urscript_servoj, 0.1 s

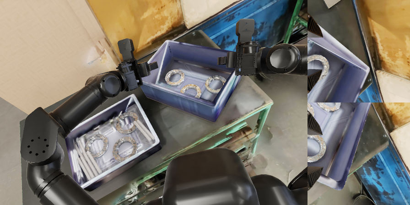R joints 41 -123 -46 -117 -156 6 -50, 559 -234 189, 67 1 -74, -21 -96 -20, 55. L joints 56 145 59 -90 143 20 33, 656 89 198, 70 -26 -66, -22 -96 15, 55. Camera -3 -1 875, 56 12 -82, -16 -95 -25
servoj([0.7127, -2.1516, -0.8019, -2.0404, -2.7244, 0.1038, -0.8762]) # right
rq_move(106) # right
servoj([0.9836, 2.5387, 1.0317, -1.5715, 2.4966, 0.3447, 0.5673]) # left
rq_move(107) # left

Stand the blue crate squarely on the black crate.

servoj([0.7114, -2.1576, -0.8168, -2.1252, -2.7754, -0.0470, -0.9890]) # right
rq_move(103) # right
servoj([0.9814, 2.5448, 1.0138, -1.4788, 2.4034, 0.4338, 0.4011]) # left
rq_move(104) # left
